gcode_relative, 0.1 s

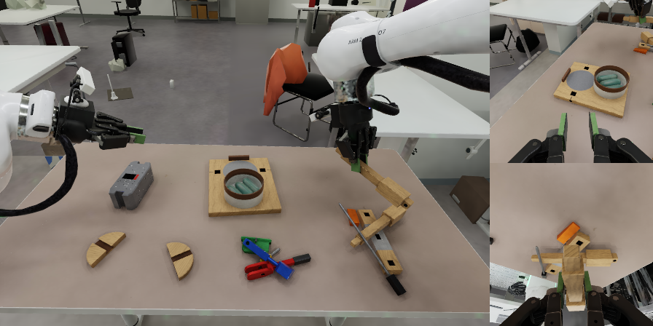R 456 -308 154, -34 -21 -91, 58 -82 -3, 21. L 472 239 220, 42 -80 -43, -89 -46 0, 31. Camera -78 -1 563, 79 -2 -61, -1 -100 3

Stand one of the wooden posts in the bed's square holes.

T1 G91 G1 X14.0 Y13.2 Z11.7 A0.7 B-2.0 C-1.0 S0.0
T2 G91 G1 X0.0 Y0.0 Z0.0 A0.0 B0.0 C0.0 S31.5
